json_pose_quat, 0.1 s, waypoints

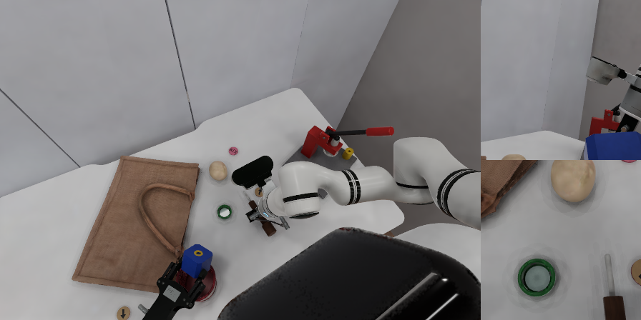R 312 -98 52, 29 1 -96, 6 -100 0, 17. L 236 116 149, 51 -86 0, -84 -49 22, 51. Camera 103 65 776, 45 -23 -86, -46 -89 0
{"right": {"position": [0.312, -0.098, 0.052], "rotation": [0.002, -0.989, -0.030, -0.147], "gripper": 0.017}, "left": {"position": [0.236, 0.116, 0.149], "rotation": [0.416, 0.648, -0.282, 0.572], "gripper": 0.051}}

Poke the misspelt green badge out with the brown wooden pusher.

{"right": {"position": [0.330, -0.065, 0.123], "rotation": [0.078, -0.883, -0.391, -0.249], "gripper": 0.001}, "left": {"position": [0.235, 0.116, 0.148], "rotation": [0.416, 0.649, -0.282, 0.572], "gripper": 0.040}}
